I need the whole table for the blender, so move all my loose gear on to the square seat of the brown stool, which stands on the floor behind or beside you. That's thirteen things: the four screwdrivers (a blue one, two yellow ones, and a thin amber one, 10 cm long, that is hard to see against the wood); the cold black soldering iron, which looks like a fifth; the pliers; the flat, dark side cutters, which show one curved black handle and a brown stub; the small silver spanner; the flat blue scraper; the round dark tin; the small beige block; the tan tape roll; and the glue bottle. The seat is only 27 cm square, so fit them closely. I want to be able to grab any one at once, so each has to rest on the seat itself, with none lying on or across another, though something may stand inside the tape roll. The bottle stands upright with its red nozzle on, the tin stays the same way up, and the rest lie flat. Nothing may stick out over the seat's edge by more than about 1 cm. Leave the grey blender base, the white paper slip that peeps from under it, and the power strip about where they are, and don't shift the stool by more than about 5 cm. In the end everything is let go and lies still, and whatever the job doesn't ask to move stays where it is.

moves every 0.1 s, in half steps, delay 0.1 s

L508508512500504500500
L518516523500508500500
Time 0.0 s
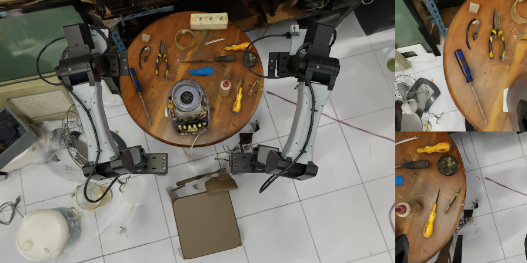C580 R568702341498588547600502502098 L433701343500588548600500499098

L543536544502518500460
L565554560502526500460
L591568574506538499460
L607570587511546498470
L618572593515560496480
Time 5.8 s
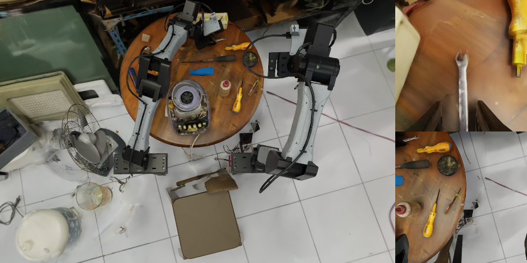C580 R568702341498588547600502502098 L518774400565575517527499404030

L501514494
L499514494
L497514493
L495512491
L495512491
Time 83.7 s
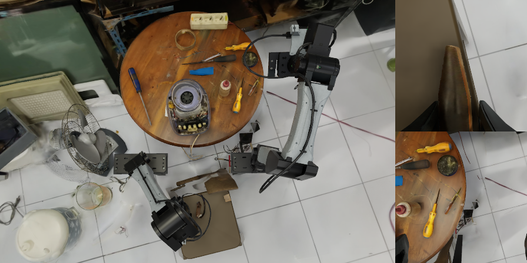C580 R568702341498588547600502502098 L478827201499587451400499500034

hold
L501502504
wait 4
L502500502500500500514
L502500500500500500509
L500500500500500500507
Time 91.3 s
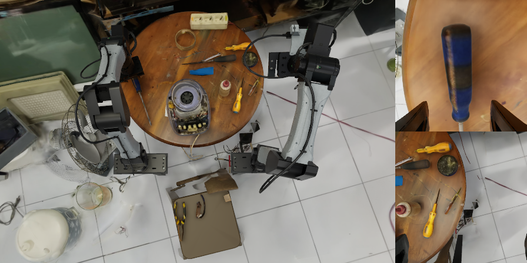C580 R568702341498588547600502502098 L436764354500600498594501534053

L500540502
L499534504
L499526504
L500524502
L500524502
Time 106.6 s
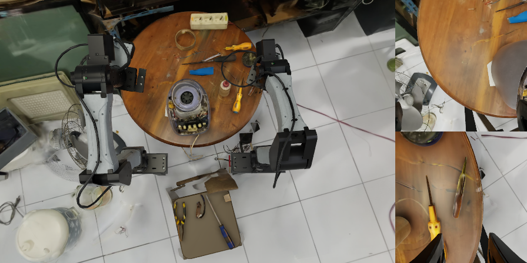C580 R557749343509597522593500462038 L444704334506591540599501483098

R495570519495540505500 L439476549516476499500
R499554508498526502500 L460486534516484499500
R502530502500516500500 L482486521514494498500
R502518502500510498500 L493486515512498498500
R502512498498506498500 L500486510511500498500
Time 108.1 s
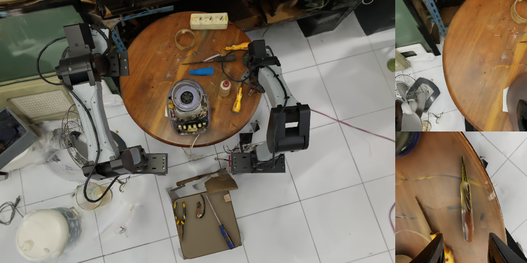C580 R555762346510598516582501443038 L433702343501588548600500499098

hold
R502512500
R502524500500496500500
R506542501500494500500
R507546505502490500500
R506540511504490501500
R505530517506490501500
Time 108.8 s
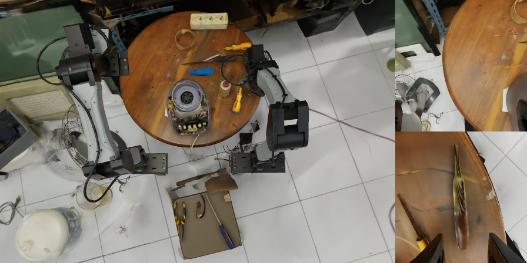C580 R556768344511599513583498445038 L433701343500588548600500499098

R505524519508494501500
R503518517508496501500
R504518513506496501500
R504516511
R504512511
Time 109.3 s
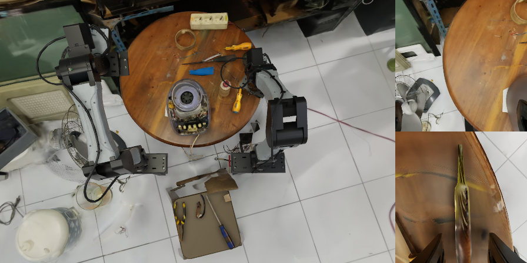C580 R556773344511598515585499447038 L433701343500588548600500499098

R505512509
R505512509
R505514509
R503516507
R505516507
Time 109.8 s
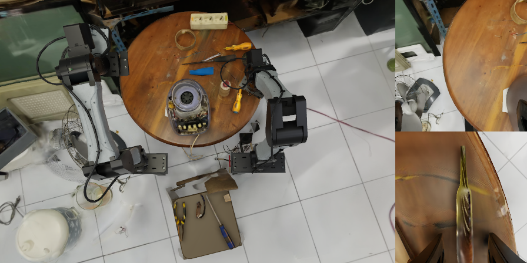C580 R556774345510598516585499448038 L433701343500588548600500499098

R505516505
R505516505
R503516505
R504514503
R504516503
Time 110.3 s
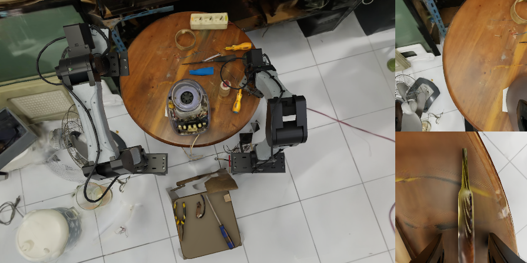C580 R556774345510598517585500448038 L433701343500588548600500499098

R504516503
R504516503
R504516501500500502462
R504514501498500502462
R507514495496500501485
R504514490494500501490
R504514490494500501490
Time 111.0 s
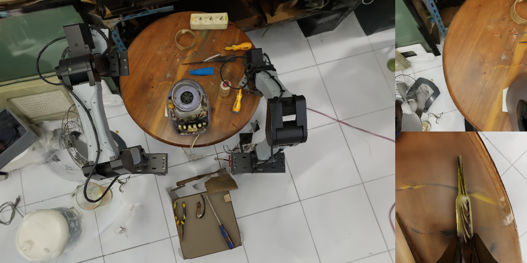C580 R556774347510598519585501448011 L433701343500588548600500499098

R504514488494500501490
R504508490
R504502490
R505492493496500501490
R505478495498500502490
R502458486500492502490
R502438478502484502490
R494412452504462501490
R485392433506442503490
R462390400502418502490
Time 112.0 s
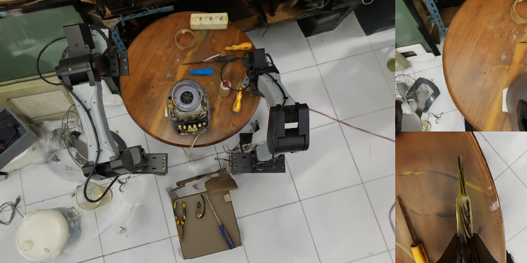C580 R556768343509597521590501456011 L433701343500588548600500499098

R439396378496400501490
R416410362490390500490
R403420352488386500490
R404432348486386498490
R410436347488390498490
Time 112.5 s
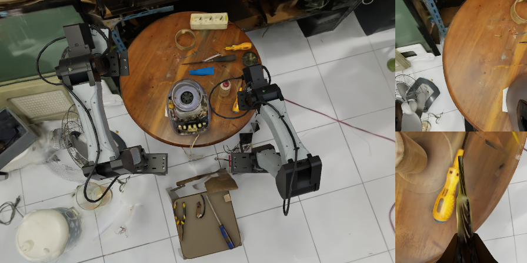C580 R544749323497597524599499516011 L433701343500588548600500499098

R419446357490392500490
R425454366492394501490
R427480376492396501490
R424498382493398503490
R419524389495400505490
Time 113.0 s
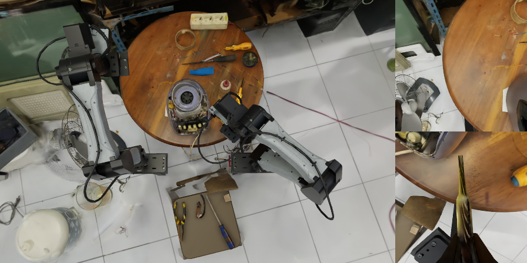C580 R526744297487598512561498579011 L433701343500588548600500499098

R415546390495400505490
R407564391495400507490
R396572391494402511490
R395576387493402515490
R396576383493402519490
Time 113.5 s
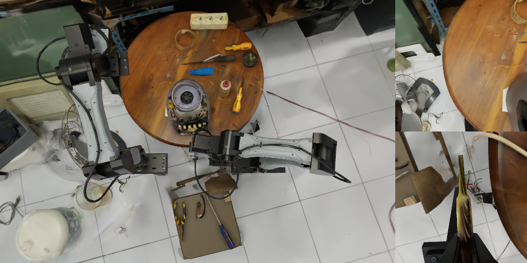C580 R513759275491600500496500600011 L433701343500588548600500499098

R399574376490398523490
R402574370486396522490
R413578364484394522490
R420578359483392519490
R429574356483394519490
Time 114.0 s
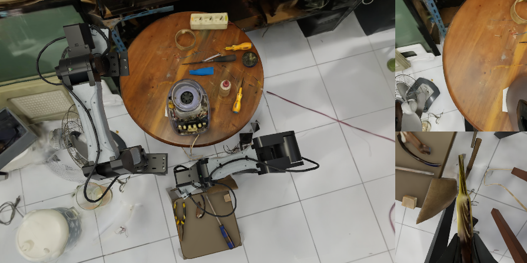C580 R501781253495600492435503576011 L433701343500588548600500499098

R431568355481396519490
R435552369478410521490
R444542383479422517490
R460526414482444513490
R470516434484460510490
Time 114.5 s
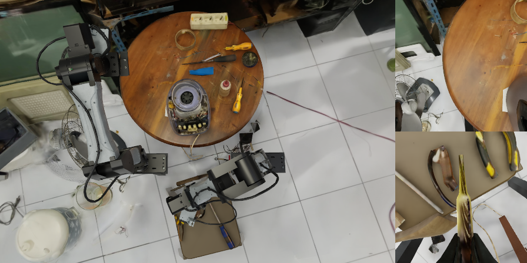C580 R494799233500599486404504529011 L433701343500588548600500499098

R477500454485476508490
R482490464487486506490
R483482469487492504490
R487482469488494502490
R489482472488494502490
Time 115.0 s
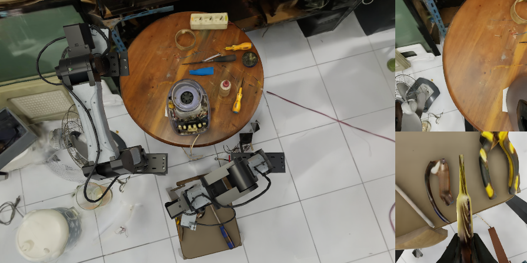C580 R492803230499599484402501518011 L433701343500588548600500499098

R489482472488494500490
R492484476490496500490
R495488483494498501490
R503492492
R504494499
